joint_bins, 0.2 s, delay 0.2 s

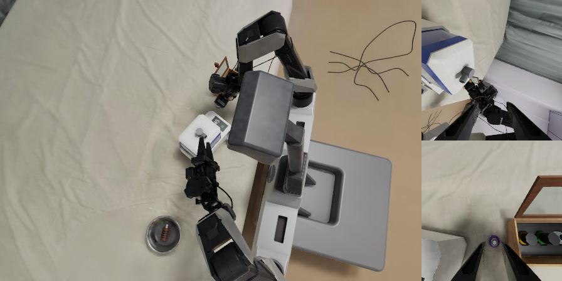R joints 18 105 -27 -26 -17 30, 294 -273 85, 35 -9 -93, -27 -96 -1, 23. L joints -42 104 -28 -73 -26 -94, 283 -6 282, 31 -94 -16, 43 -1 90, 42. Camera 207 206 1051, 7 -28 -96, -97 -26 0

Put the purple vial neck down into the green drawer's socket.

125 139 129 113 130 125 61 128 128 128 128 128 128 114
